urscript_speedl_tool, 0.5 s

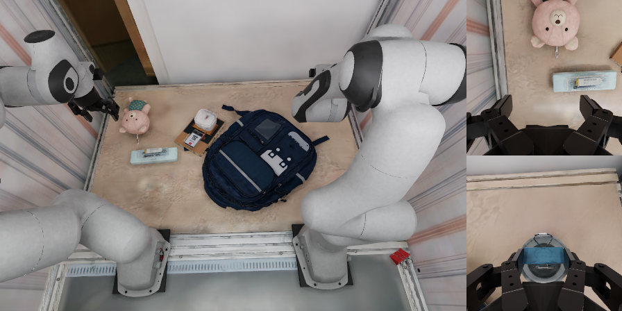R 316 855 743, 2 88 47, 100 0 -4, 49. L -475 716 549, 0 100 0, 100 0 3, 85. Camera 951, -2 88 48, 100 2 0

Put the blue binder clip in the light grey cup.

speedl(in_tool([0.000, 0.000, 0.000, 0.00, 0.00, 0.00]), a=5) # right
rq_move(229) # right
speedl(in_tool([0.000, 0.000, 0.000, 0.00, 0.00, 0.00]), a=5) # left
rq_move(0) # left
